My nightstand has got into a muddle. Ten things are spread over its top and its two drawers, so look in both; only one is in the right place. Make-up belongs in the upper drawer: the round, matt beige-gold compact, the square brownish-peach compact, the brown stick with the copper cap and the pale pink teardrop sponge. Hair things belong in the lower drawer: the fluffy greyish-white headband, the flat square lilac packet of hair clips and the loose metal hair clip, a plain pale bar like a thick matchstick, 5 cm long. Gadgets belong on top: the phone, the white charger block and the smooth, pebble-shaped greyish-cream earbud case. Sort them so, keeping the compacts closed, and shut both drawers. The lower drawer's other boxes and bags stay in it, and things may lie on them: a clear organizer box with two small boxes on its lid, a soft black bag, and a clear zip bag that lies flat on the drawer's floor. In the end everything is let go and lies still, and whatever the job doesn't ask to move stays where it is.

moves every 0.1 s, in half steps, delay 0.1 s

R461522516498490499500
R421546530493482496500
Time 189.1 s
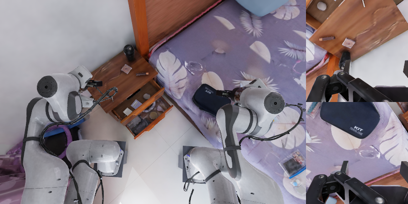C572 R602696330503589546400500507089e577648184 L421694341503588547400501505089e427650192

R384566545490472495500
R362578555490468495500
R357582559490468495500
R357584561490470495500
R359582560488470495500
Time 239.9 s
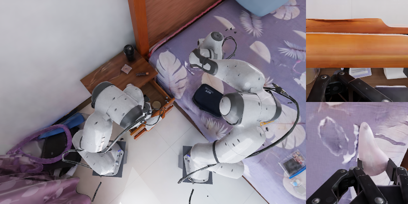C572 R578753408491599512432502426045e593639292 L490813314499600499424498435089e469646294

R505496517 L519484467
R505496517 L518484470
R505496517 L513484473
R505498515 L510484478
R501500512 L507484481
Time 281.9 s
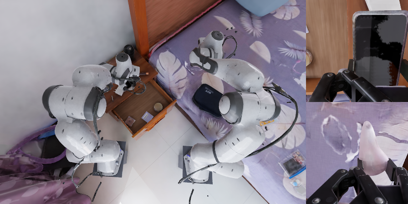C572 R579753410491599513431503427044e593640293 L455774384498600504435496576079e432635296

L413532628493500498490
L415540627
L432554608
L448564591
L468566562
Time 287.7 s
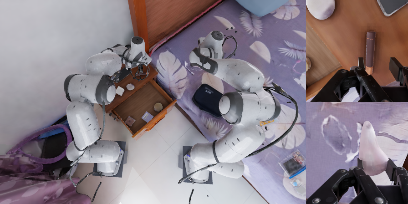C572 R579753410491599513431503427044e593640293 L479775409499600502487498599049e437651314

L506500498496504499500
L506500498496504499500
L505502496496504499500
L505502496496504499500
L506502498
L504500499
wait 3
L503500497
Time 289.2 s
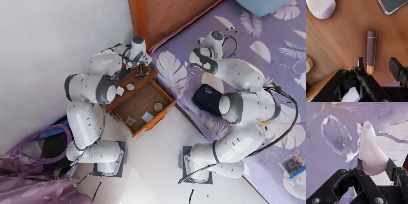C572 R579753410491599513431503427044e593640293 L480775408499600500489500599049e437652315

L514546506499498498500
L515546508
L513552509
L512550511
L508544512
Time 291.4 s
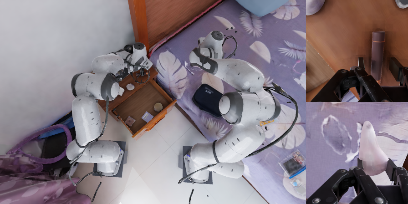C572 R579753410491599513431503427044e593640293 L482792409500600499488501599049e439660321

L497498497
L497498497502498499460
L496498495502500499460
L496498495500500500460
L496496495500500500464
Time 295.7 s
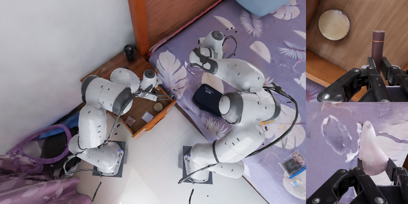C572 R579752410491599513431503427044e593640293 L499807365500600499402500521019e458651308

L521622492500466500490
L518608505502478499490
L517596514502486499490
L514578521502492499490
L513566521
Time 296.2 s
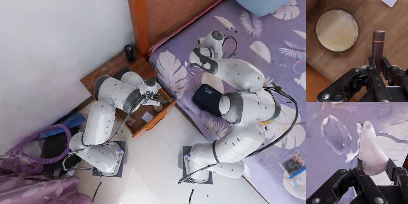C572 R579752410491599513431503427044e593640293 L500823361500600499400500507019e465662313

L514554521
L514546521
L514540519
L513534517
L513530515
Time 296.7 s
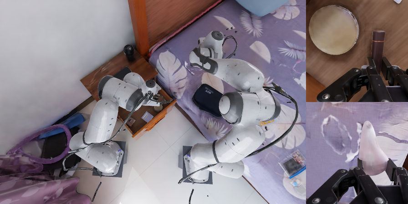C572 R579752410491599513431503427044e593640293 L500829361500600499400500506019e466667315

L513526515
L510526512
L509524510
L507524508502498501523
L509522510502498501523
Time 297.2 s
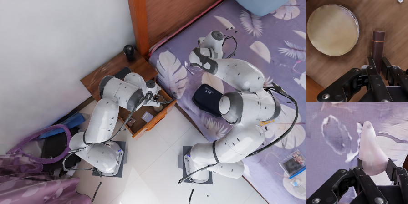C572 R579752410491599513431503427044e593640293 L500830361500600499400500506019e467668316

L509520510502498501523
L509518510502498499514
L510518512502500499505
L507518510
L507518510
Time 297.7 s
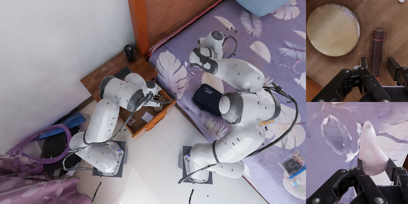C572 R579752410491599513431503427044e593640293 L500830362500600500400500505042e467669316

L507518510
L507518510
L507518510
L507518510
L507518508
L506514507
L504510505
L503504503
L501500504
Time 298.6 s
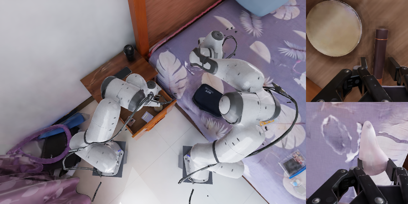C572 R579752410491599513431503427044e593640293 L501833362500600500400500505042e468671316

L501500504
hold
L497474497
L493450490
L490424482500498500540
L487402470498494501540
L486410454499478502540
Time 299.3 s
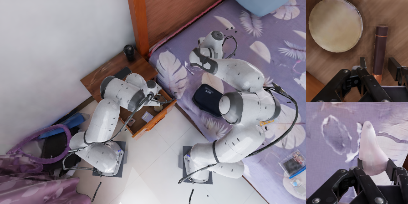C572 R579752410491599513431503427044e593640293 L501827363502600501400501503059e468667314

L484426440497464503535
L482450424495454504526
L478468417495450504516
L475478416497446503507
L473482416499446502500
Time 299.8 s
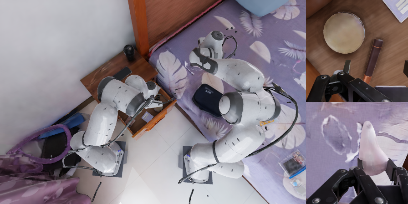C572 R579752410491599513431503427044e593640293 L500822353500600500402500478089e469660308

L473484416501446502500
L474484418500446500500
L474484418500446500500
L474482418500444500500
L478482417500444500500
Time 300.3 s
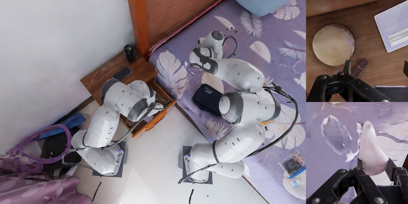C572 R579752410491599513431503427044e593640293 L496823341500600500416500446089e473658304

L483482415499446498500
L486482419499450498500
L488482424499454498500
L489482441499464498500
L493480456499474498500
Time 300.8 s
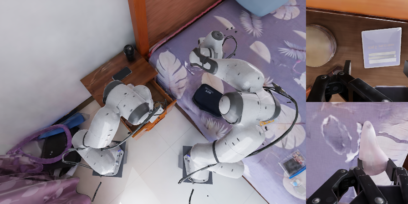C572 R579752410491599513431503427044e593640293 L493824328499600501436500423089e475657301

L496478472499484498500
L499478482499490498500
L502478487
L502478487
L504480486
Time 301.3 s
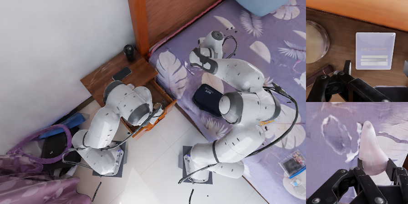C572 R579752410491599513431503427044e593640293 L492824326499600501441500419089e475656301

L504480486
L504480486
L504480486
L504480486
L502482487
L500486492
L498492494
L498496499
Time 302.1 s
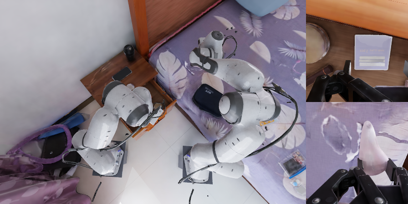C572 R579752410491599513431503427044e593640293 L493822325500600501441501419089e475655300

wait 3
L505520503
L511540507498502501500
L511540507
L509554508
L507562508
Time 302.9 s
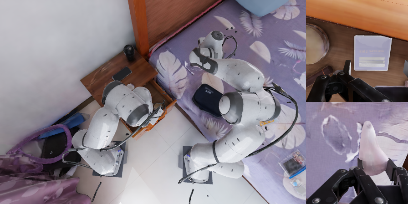C572 R579752410491599513431503427044e593640293 L493823325500600500441500419089e475656300

L507560508
L505560509
L505554511
L505550511
L505544511
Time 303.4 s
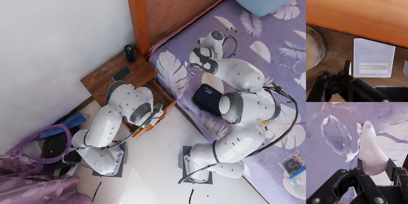C572 R579752410491599513431503427044e593640293 L493829324499600500442499419089e477661303

L505542509
L505540509
L504536505
L501532502
L501526502
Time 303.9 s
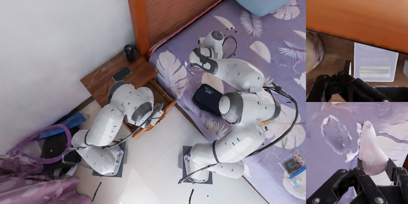C572 R579752410491599513431503427044e593640293 L493832324499600500442499418089e478664305

L501524504
L502522506
L502520506
L502520506
L502520506
L502520506
L502520506
L502520506
L502516506
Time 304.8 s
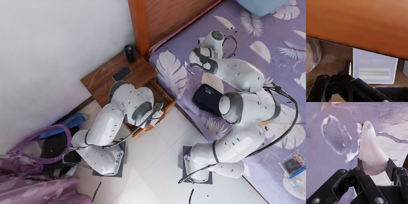C572 R579752410491599513431503427044e593640293 L493834324500600500442500419089e478666306

L501510504
L501506504
L502502501
hold
hold
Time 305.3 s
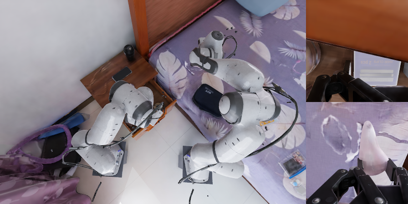C572 R579752410491599513431503427044e593640293 L493835325500600500441500419089e478668307

L501500502500502500460
L501500502500502500460
L501500502500502500460
L501500502500502500460
L498500501500502500460
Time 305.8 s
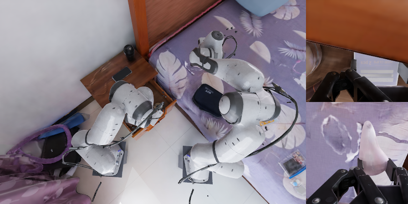C572 R579752410491599513431503427044e593640293 L493835325500600500441500419071e478668307

L498500499500502500460
L498500499500500500460
R464520475 L493474506
R429542450 L487448512
R397562426 L467406516
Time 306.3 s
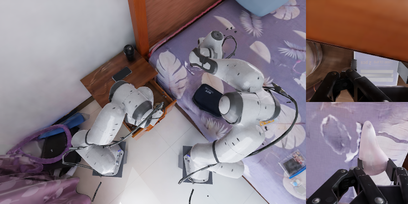C572 R574755408490599512433502426044e591640293 L493834326500600501441501419070e476663306

R381572414 L448368515
R379570407504506499490 L419350524
R384564405506506498490 L401344531
R391562405507506496490 L386348538
R395560406507504496490 L380354540
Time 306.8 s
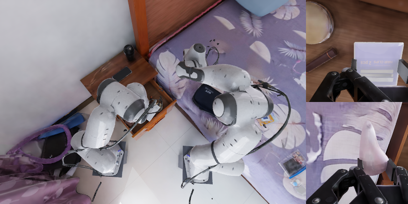C572 R552769394489599510432500426044e585640293 L483816335500600502441502419070e466650301

R395562406507504496490 L383360541
R398564407508504498490 L389364541
R397568412508504498490 L392368538
R395572414506504500490 L396370535
R392578417506504500490 L393376527495502497490
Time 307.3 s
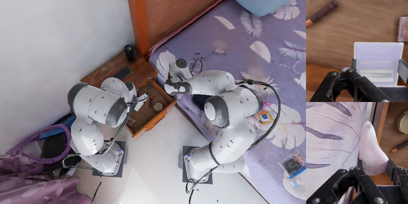C572 R531781378491599511432502426044e575641294 L461795348498600502441501419070e450635289

R391582420505504503490 L393380519495500497490
R389586422505502503490 L390388510494500495490
R387588423 L385392500494500495490
R387590423 L383400491496500495490
R387592423505504503490 L381404485
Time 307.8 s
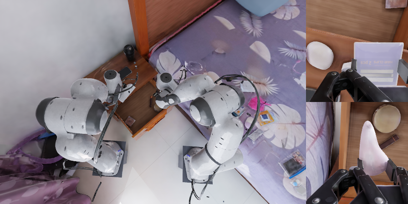C572 R511796363492599511432503426044e561646296 L438777355498600501441500420070e434626277

R386592423503504503490 L378412474
R383592428 L377418465496500495490
R385594434 L374426454496500495490
R388596437504502505490 L372430448498500494490
R411600453504502505490 L373434446498502494490
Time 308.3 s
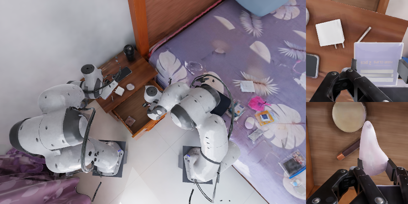C572 R489813347493599512432504427044e542658296 L408763352497600501441499419070e422623262

R431604464504502505490 L377438445498502494490
R457596481504502505490 L395444450498502494490
R472588491502504506490 L410450458498502494490
R483572499502504506490 L434458467
R485558500502504506490 L448466474
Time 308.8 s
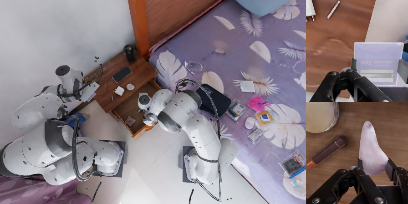C572 R484826343493599513433505426044e532668296 L388755346498600501441500419070e417623252

R487546500502504506490 L469474480
R486536496502504506490 L480480483
R487530491500504506490 L494486487
R486524489500504506490 L501488489
R488520489500504506490 L505490490
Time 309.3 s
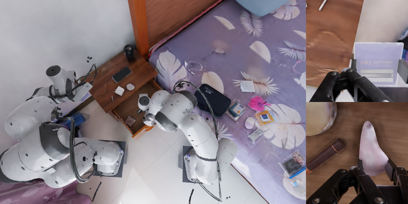C572 R483832345493599513433505426044e529674298 L383753344498600501441500419070e416623249

R488516489500504506490 L507490489
R492516486500504506490 L507492489
R495516485500504506490 L507492489
R495514485500504506524 L507492489
R495512485500504506524 L507492489
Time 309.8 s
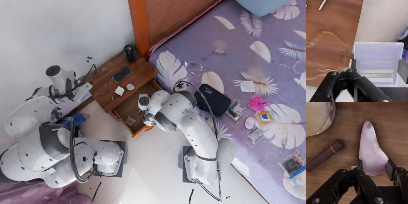C572 R483833345493599513433505426047e529675298 L383753344498600501441500420070e416624249

R494510485499504504524 L507492489
R494508485499504504518 L506490492
R494508485499504504509 L507492496
R494508485499504504500 L506494500
R494508485499504504500 L506498500
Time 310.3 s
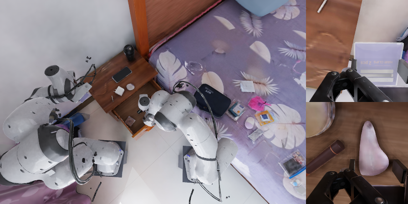C572 R483833344493599513433505426068e529675298 L383752343500600500441500420070e416624248

R494508485499504504500 L506500500
R494508487 L506500500
R497506488 L506500500
R500504494 L506500500
L506500500
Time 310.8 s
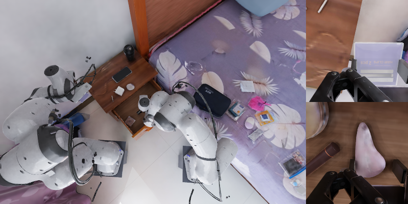C572 R482835343492599513432504427068e528676298 L383752343500600500441500420070e415624247

L507500502
L504500501
hold
hold
hold
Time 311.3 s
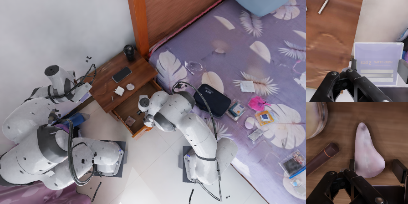C572 R482835343491599513431504427068e528676298 L383752343500600500440500420070e415624247

hold
hold
hold
hold
hold
hold
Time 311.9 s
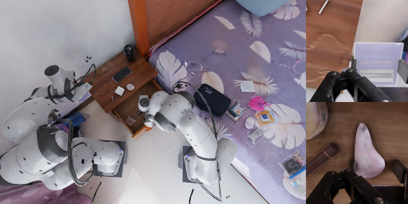C572 R483835343491599513432504427068e529676298 L383752343500600500440500420070e415624247

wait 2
R497498497
R497498497
R507474494
R516450491
R528408481
R538370472
R551346460499500498460
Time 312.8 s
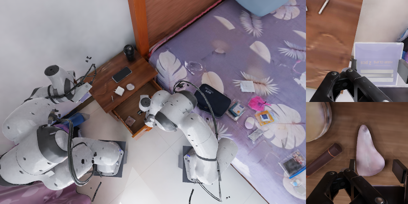C572 R485826342490598514431503427067e532668296 L383752343500600500440500420070e415624247

R562336448498500499460
R555376453497500497460
R567382445494500493460
R574386441493498492460
R581380436491498490462
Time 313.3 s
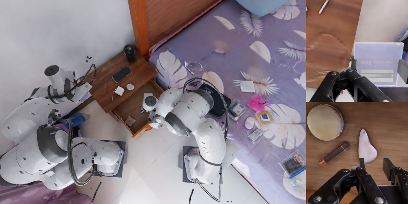C572 R493805335489599513430501428024e544648288 L383752343500600500440500420070e415624247

R588372437493496490471
R593384439493496490481
R595402439495496491490
R584426444495496491500
R582454440494498493500
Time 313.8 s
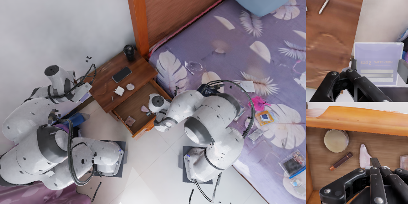C572 R506790325492599509431501428000e558635279 L383752343500600500440500420070e415624247

R582472438494498493500
R574482447494498493500
R571502450496498493500
R568516455496498495500
R564528456
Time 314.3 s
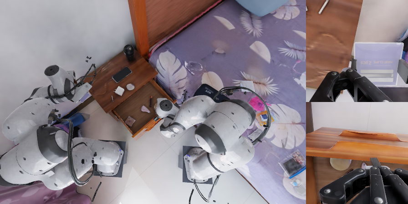C572 R520791315495600505431501428000e562631274 L383752343500600500440500420070e415624247

R558544462
R548560465499498498500
R535566469
R521580479
R512592490
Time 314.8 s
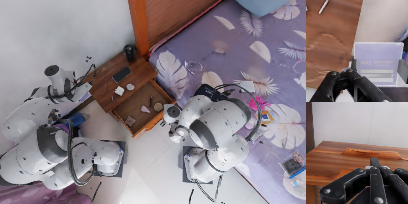C572 R529799308495600504431500427000e557635277 L383752343500600500440500420070e415624247

R506584500
R503570510
R499554519
R482532539
R470518553
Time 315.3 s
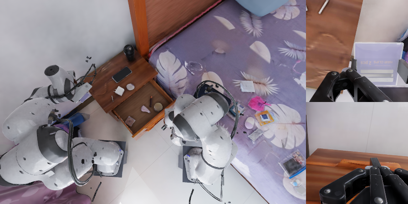C572 R531810304495600502432499427000e547643285 L383752343500600500440500420070e415624247

R459508564
R455506566
R456506563501502498500
R458508562
R451508573504502499500
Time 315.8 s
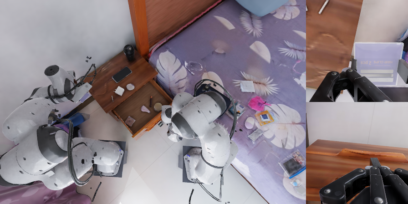C572 R524810313494600505432499427000e546645287 L383752343500600500440500420070e415624247

R443510582507502502500
R440510580507500502500
R429508592510500505500
R423508600510502505500
R424506597510502505500
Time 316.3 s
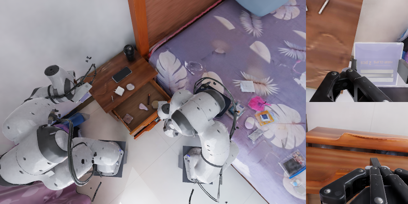C572 R516811323490599509432500427000e546648290 L383752343500600500440500420070e415624247

R421506600510502505500
R421506600512502505500
R426506595510502505500
R423506598512502505500
R421506600510504505500
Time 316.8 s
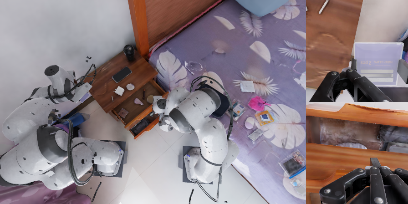C572 R503811337485598515432501426000e544652293 L383752343500600500440500420070e415624247

R424506597510504505500
R423506600510504505500
R419508601511504507500
R424508597510504505500
R423508598511504507500
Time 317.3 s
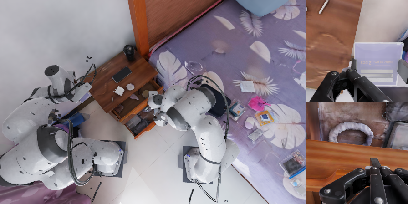C572 R492811349480596521432502427000e541658296 L383752343500600500440500420070e415624247

R421506600511502507500
R426506595510502505500
R432506587507502504500
R438506581505502503500
R444506573
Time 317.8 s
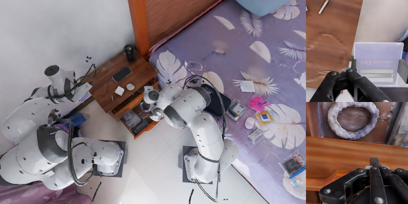C572 R483812360477594525432502427000e540663299 L383752343500600500440500420070e415624247

R450504565
R460504554
R464504548
R469504543
R475502536
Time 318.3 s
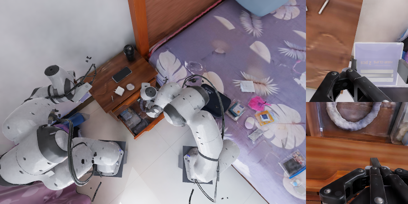C572 R478812366476594525431502428000e540666302 L383752343500600500440500420070e415624247

R475502535
R475502535
R478502532
R477502534
R475502535
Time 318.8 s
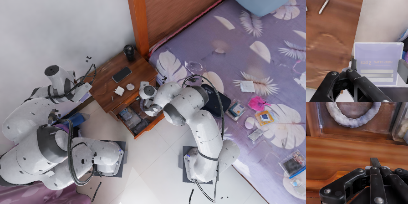C572 R476812368476594526431502428000e540668303 L383752343500600500440500420070e415624247

R476502532
R479500529
R483500526
R485500521
R487500520
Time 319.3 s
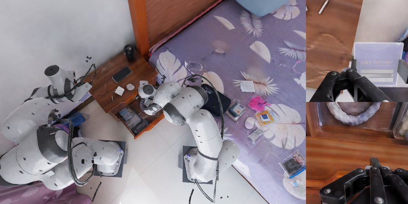C572 R475812370476594526431502428000e540669303 L383752343500600500440500420070e415624247

R487500520
R487500520
R487500520
R487500520
R487500520
R489500518
R488500516
R488498516
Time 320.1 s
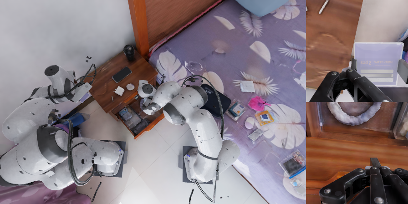C572 R475813370477594525431502428000e540669304 L383752343500600500440500420070e415624247

R487496514
R487496514
R489494514
R489494514
R507494494 L547514509500502500490
R525494472 L595526518500504500490
R544474452 L635538527500508500490
